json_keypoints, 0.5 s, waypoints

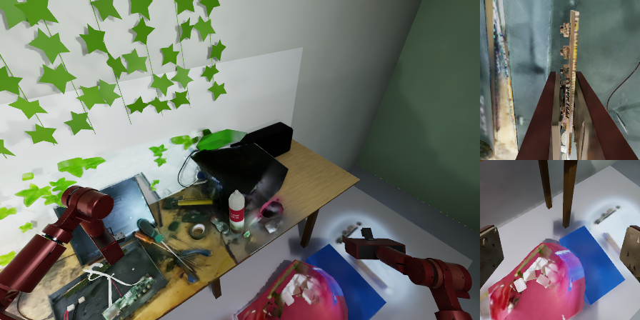R 586 -407 28, 73 0 -68, -1 -100 -1, 74. L 515 405 40, 0 0 -100, -66 -76 0, 5. Base. Camera 125 0 739, 79 0 -61, 0 -100 0
{"right": {"points": [498.3, -406.7, 109.6, 586.7, -359.9, 28.3, 585.6, -453.9, 27.3]}, "left": {"points": [514.7, 405.2, 160.3, 506.4, 395.6, 40.3, 522.9, 414.6, 40.3]}, "base": [0.0, 0.0, 0.000]}

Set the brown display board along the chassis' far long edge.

{"right": {"points": [498.1, -406.8, 109.5, 586.7, -360.0, 28.4, 585.5, -454.0, 27.4]}, "left": {"points": [511.8, 414.5, 156.6, 505.1, 407.2, 36.6, 519.0, 421.6, 36.7]}}
